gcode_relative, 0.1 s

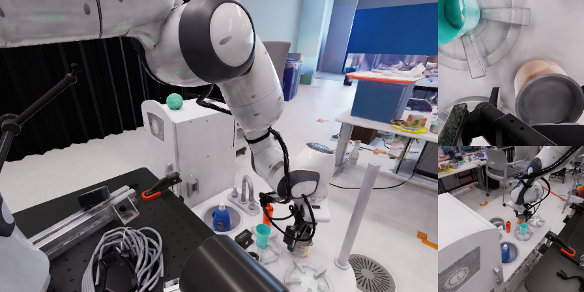R 647 -79 35, 0 1 -100, 100 3 0, 87. Camera 135 -319 619, 55 72 -43, 79 -61 0

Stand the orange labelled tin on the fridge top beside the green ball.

G91 G1 X0.1 Y-0.1 Z-1.3 A0.0 B0.0 C0.0 S87.6
